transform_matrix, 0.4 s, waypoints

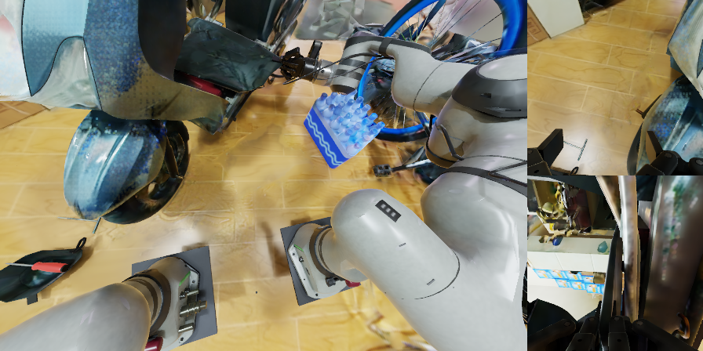R 711 -249 355, 37 93 4, 5 2 -100, 8. L 346 453 600, 48 1 -88, 3 -100 1, 88. Camera 102 -18 787, 30 -17 -94, -21 -97 11
right matrix: 0.929 0.049 0.366 0.711 -0.367 0.021 0.930 -0.249 0.038 -0.999 0.037 0.355; gripper: 0.008
left matrix: 0.877 0.025 0.479 0.346 0.025 -1.000 0.006 0.453 0.479 0.007 -0.878 0.600; gripper: 0.088

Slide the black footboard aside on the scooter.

right matrix: 0.921 0.052 0.386 0.700 -0.388 0.026 0.921 -0.254 0.038 -0.998 0.044 0.357; gripper: 0.000
